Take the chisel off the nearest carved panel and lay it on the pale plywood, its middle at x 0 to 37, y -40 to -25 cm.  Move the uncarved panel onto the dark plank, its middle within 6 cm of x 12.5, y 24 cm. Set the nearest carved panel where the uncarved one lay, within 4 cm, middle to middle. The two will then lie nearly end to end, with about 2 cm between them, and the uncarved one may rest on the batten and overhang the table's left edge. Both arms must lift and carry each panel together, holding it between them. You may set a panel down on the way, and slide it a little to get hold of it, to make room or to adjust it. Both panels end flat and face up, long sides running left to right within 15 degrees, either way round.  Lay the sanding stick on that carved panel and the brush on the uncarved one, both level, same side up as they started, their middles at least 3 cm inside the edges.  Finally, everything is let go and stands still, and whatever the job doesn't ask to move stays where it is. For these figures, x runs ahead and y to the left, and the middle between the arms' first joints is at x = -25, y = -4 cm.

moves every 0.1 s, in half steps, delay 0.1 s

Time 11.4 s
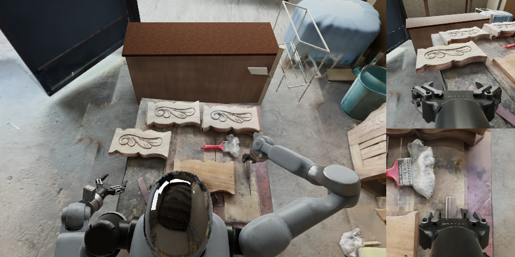C556 R584805399501598520600500495045e628685319 L414779364524557578595500470102e404731216

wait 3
R500476494 L508504498500514506500
R499452490 L514508497499528512500
R484432501502494502500 L516516493497544520492
R471426510502488502500 L522518493497554524492e387442551
R465444518502470502500e468402530 L521522491496558526488e386440565
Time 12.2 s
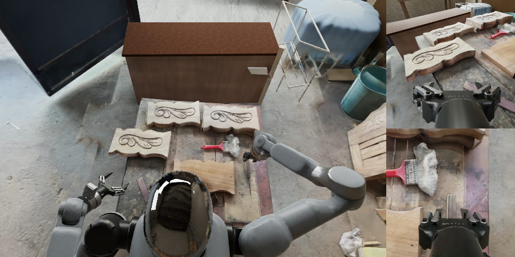C556 R582796398500598519600500497045e628681318 L418780364537560570584510447098e392726221

R469466520502454500500 L521524491496560526492
R485480523502448496500 L522522493498558526490
R480490527502446498500 L522520493498558526493
R472496530502444498500 L523518491496558526491
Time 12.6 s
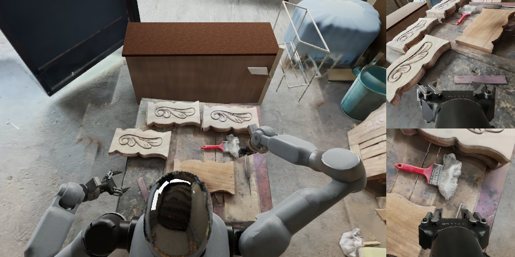C556 R574790402491598519595502531045e619663326 L424784362551570549550522416085e372716237

R464498532502444500500e449474549 L522520493498558526493
R458502535502444500500e439474556 L524520495498560526490
R462500536502444498500 L524520493496560526493
R458500539500444500500 L524518495498560526490
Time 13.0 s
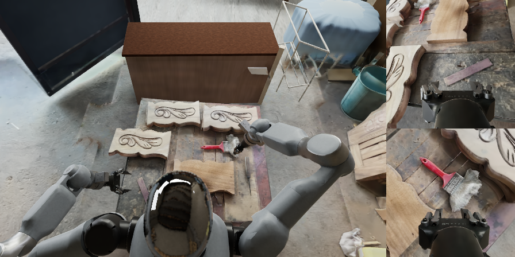C556 R565789409483597515573502568045e609658336 L429788360553582524504525403075e358706260

R458502539500444500500 L524518493498560526493
R460502540502446500500e437502552 L524518493498560526490
R460502538502446500500e441510548 L522518493498560526494
R462504536502444500500 L522518493498560526491
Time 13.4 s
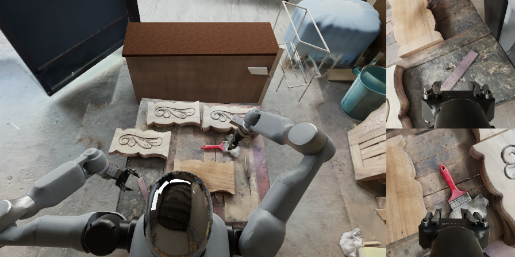C556 R555789416478597507538502592045e597658346 L435791358542591501457520412064e354692290

R458504537502446500500 L521520491496560526493
R464508532502454500500 L521520491496558526490
R468512526502458502500 L520518493497556524493
R477528517502478500500e485540521 L516512495499544518494
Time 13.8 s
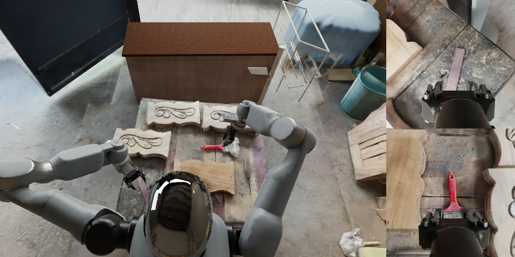C556 R547790422476597499501501600045e587663354 L440795357521597485421507439053e361678319

R479538513e495542516 L512510497499530514500
R484526503 L504506500498514508500
R494510500
hold
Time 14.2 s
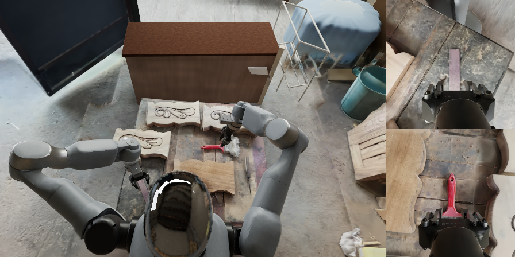C556 R544796423476597499496500600045e585669357 L442796356510598482411500454049e369674332

hold
hold
R496518498 L502522492
R492536496 L505542486
R490546493 L503548484
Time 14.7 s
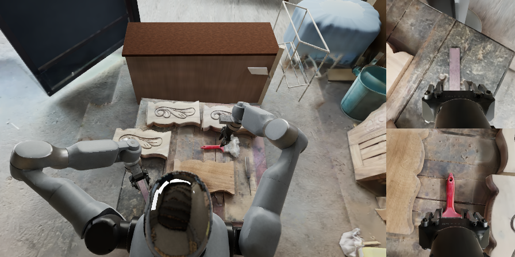C556 R544798424476597499496500600045e584670357 L442799356510598482411500454049e370674333

R490544497 L503542490
R492534498e502534506 L502530496
R494526500e506530504 L502522496
R494512500498500502463 L500512500500500500475
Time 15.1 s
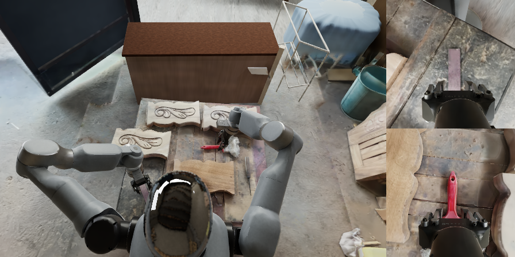C556 R542806423476597499495500600045e584675359 L443807354509598481411500454049e372677336

R500504500498500502463 L500504500500500500475
R500500500500500500472 L500506500500500500482
R500500500500500500484 L500502500500500498494
R500500498500500500484 L500502500500500500494
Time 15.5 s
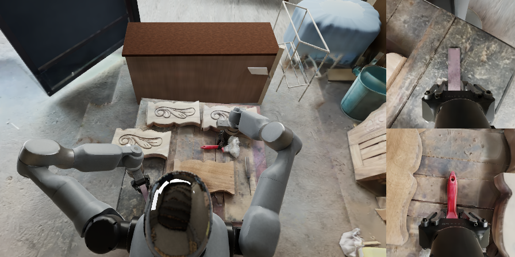C556 R542807423476597498495501600025e584677359 L443807354509598481411499455031e372677337

R500500498500500500484 L500502500502498500494
R500484500 L500486500502500500504
R500466500 L500468500
R500456504 L502458500
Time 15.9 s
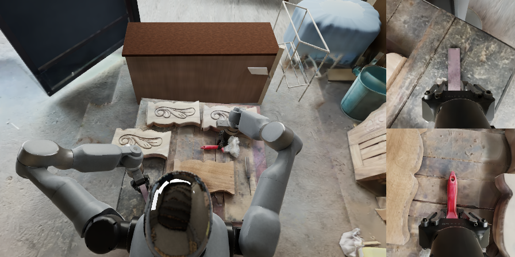C556 R542805423476597498495501600025e584676359 L442805354509598481411500454030e371677336

R500458504 L504460500
R498476500 L504478500
R498490500e512500495 L502492500
Re510506497
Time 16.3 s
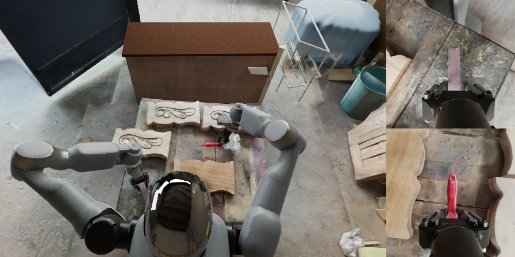C556 R542799423476597498495500600025e585672357 L443799354509598482411500455030e369675333

hold
hold
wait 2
R500472498 L500472506
R500446496 L499444514
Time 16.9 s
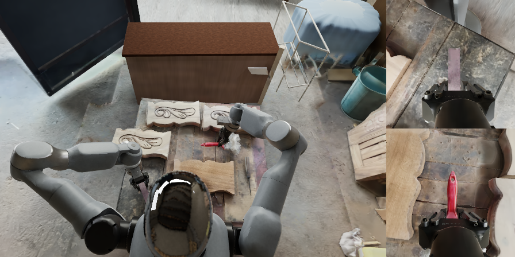C556 R541798423476597498495501600025e587671356 L442798353509598481411500455030e369675333

R480422475 L492450569502492498500
R463418446502504502490 L485470609500484498500
R443446413500504502490e545456457 L474488638500480500500
R436478398500504502490e546478463 L473496642502480500500
